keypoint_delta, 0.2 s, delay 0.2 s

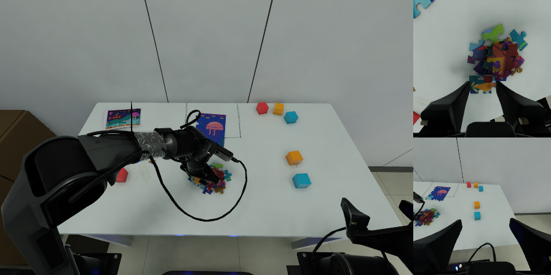R 334 366 99, 15 51 84, 99 -13 -10, 100. L -36 573 253, -2 100 -2, 80 0 -60, 54. Camera 617, -1 80 60, 100 1 0

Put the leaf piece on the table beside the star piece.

R500500500 L439493482500499505507500498
